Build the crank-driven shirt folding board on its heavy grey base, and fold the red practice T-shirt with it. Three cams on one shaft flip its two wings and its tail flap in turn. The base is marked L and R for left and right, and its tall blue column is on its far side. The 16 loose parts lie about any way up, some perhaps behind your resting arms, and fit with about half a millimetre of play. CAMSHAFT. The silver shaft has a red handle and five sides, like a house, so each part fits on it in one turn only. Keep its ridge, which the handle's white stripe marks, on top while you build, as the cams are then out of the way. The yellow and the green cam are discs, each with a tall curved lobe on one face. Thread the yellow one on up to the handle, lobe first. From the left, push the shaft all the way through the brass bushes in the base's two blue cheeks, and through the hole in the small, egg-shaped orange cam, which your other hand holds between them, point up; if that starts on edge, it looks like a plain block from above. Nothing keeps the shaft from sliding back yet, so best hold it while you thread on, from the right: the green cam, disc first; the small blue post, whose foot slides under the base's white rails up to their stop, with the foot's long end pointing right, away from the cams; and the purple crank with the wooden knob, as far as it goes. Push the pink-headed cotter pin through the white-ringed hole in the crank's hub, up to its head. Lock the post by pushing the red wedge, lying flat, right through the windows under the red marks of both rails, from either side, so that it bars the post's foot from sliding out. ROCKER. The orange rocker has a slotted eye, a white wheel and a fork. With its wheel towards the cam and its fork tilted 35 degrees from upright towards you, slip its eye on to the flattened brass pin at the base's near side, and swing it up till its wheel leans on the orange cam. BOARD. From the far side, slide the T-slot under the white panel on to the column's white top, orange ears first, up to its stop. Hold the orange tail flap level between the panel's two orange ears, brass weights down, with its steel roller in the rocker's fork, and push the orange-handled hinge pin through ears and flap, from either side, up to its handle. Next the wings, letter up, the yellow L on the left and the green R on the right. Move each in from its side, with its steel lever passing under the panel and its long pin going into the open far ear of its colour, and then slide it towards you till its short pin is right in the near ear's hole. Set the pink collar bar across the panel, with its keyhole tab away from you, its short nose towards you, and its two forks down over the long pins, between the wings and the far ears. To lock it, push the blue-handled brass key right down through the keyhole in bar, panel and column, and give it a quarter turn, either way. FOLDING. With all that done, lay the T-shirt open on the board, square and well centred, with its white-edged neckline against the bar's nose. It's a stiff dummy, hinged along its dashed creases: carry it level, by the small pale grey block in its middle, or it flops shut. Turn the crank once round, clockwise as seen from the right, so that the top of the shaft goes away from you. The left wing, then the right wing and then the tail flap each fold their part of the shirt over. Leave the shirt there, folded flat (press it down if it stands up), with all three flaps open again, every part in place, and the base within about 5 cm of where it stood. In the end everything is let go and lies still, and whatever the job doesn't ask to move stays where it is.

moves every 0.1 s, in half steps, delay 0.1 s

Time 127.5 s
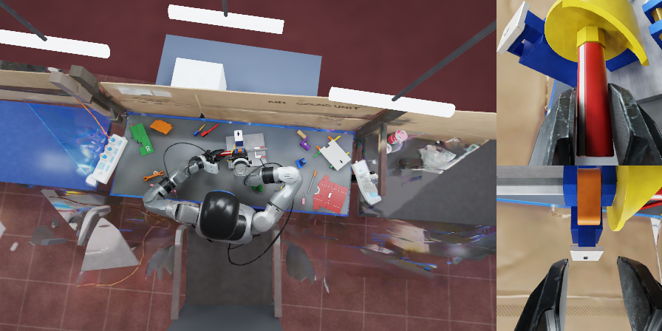C582 R489781310493571570400500491032e537734276 L472798311583534544508571430019e403772256

hold
hold
hold
R501480513504506516509
R502460528508510529509
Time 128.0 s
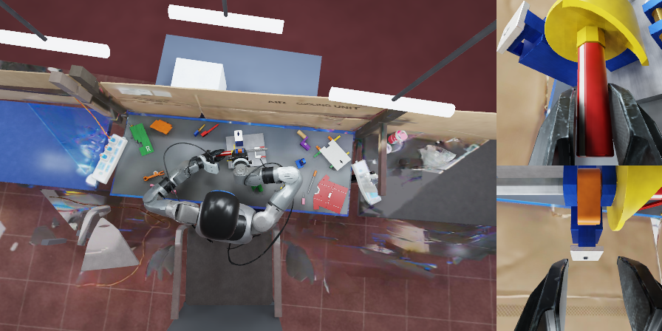C582 R490780311492570571400496493038e539734274 L472798311583535544508570430019e403772256

R510450532509512542505
R514452525508512544500
R522456517510510546500 L501500498502502501517
R521458506511504547500 L500500500500502500517
R530460498514502546500 L488496492499502502514
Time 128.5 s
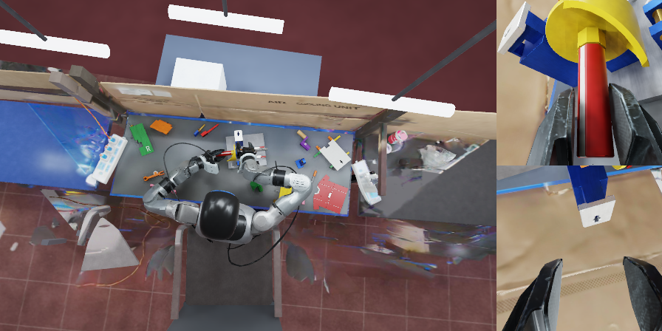C582 R496772316480562576405468502040e548734266 L473798310583533544509571430033e403771255

R534460491516502546500 L472496488
R541468481516502544500 L458488480
R542472468518500545500 L455480477
R538480463516500544500 L472474473499512504540
R534484462514502546500 L495470474499526510540
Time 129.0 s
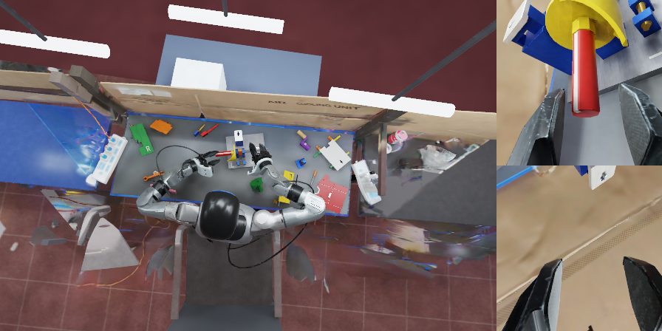C582 R508767312467544584421439501040e557734248 L465796306583536542505570429048e400764253

R522492467510504546500 L515472471496536515533
R520500468505504547500 L521478469493540517514
R516500473505506549500 L528484468489540516505
R520502474505508549500 L532490468485540515500
R518506474505508549500 L538494469480538513500
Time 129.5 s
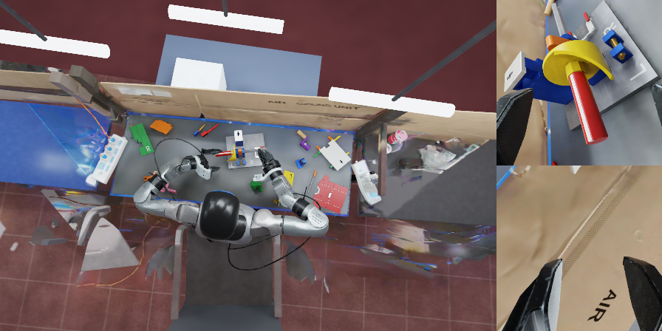C582 R513765305457523588451413499040e558732236 L472788299588546512473568432081e401761260

R519508470505508547500 L541500472478536512500
R520512466503508547500 L545508475475534514500
R521512464503508547500 L546512478475534516500
R519524449503504540500 L547514480476534520500
R514538435503500532500 L547518480474532524500
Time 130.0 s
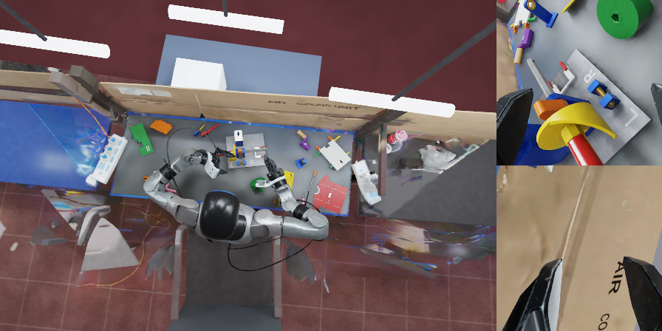C582 R518768298458505590482402496040e558731233 L485786294582553480448556436081e409766272

R506534450501498519500 L526518489482518520500
R515498492497502503500 L519520491484514518500
R534472526491508493500 L522518490488516519500
R544464542485512494500 L532514490488518521500
R545478546482512497500 L529518492489516524500
